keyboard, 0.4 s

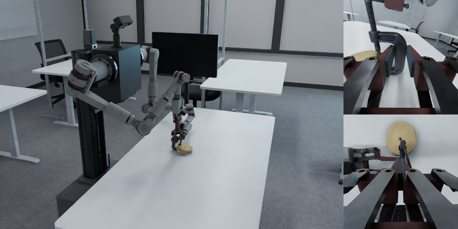R 33 731 1755, 1 100 -1, -34 0 -94, 0. L 18 801 1767, -36 12 -92, -92 -19 34, 22. Camera 865, 0 34 94, 100 0 0

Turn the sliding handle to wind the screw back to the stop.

R> d1 f1 s22 L> x22
